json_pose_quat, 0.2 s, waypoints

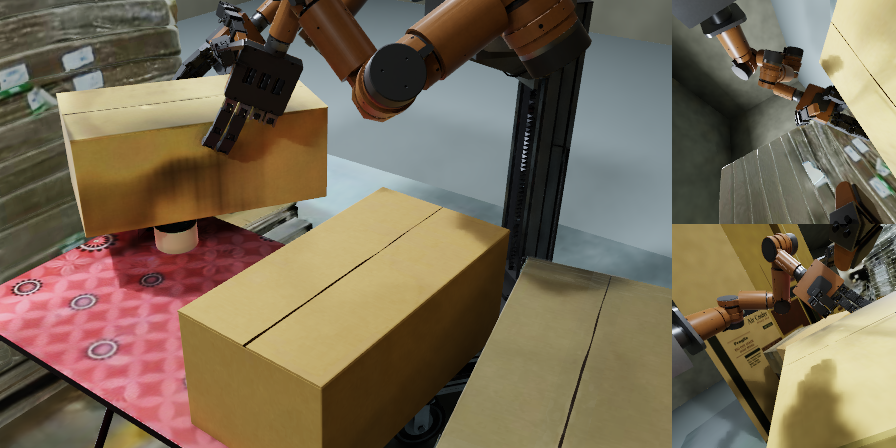R 642 -56 378, -12 99 -2, -33 -2 94, 150, tips -93 -45 167, -192 -207 93, -166 -230 93, -37 -90 43, -18 -109 36. L 678 161 424, 12 -99 7, -22 -9 -97, 151, tips -97 45 167, -192 209 92, -167 233 91, -37 91 42, -18 109 35. Base. Camera 876 1765 946, -23 -84 -49, -97 26 0
{"right": {"position": [0.642, -0.056, 0.378], "rotation": [0.074, -0.162, 0.695, 0.697], "gripper": 0.150, "thumb": [-0.093, -0.045, 0.167], "index": [-0.192, -0.207, 0.093], "middle": [-0.166, -0.230, 0.093], "ring": [-0.037, -0.090, 0.043], "little": [-0.018, -0.109, 0.036]}, "left": {"position": [0.678, 0.161, 0.424], "rotation": [0.042, 0.117, -0.673, 0.729], "gripper": 0.151, "thumb": [-0.097, 0.045, 0.167], "index": [-0.192, 0.209, 0.092], "middle": [-0.167, 0.233, 0.091], "ring": [-0.037, 0.091, 0.042], "little": [-0.018, 0.109, 0.035]}, "base": [0.000, 0.000, 0.000]}

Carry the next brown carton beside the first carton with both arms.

{"right": {"middle": [-0.165, -0.230, 0.093], "ring": [-0.038, -0.091, 0.042], "little": [-0.019, -0.109, 0.035]}, "left": {"rotation": [0.041, 0.118, -0.673, 0.729], "thumb": [-0.096, 0.046, 0.167]}, "base": [-0.001, 0.010, 0.018]}
